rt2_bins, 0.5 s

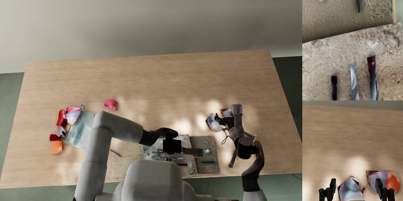R 465 -349 194, 83 10 -55, 14 -99 2, 71. L 263 -66 47, 0 -1 -100, -100 0 0, 9. Camera -5 0 1304, 44 3 -90, 4 -100 -1

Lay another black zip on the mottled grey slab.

0 128 128 128 128 128 128 0 128 128 129 128 128 128 174
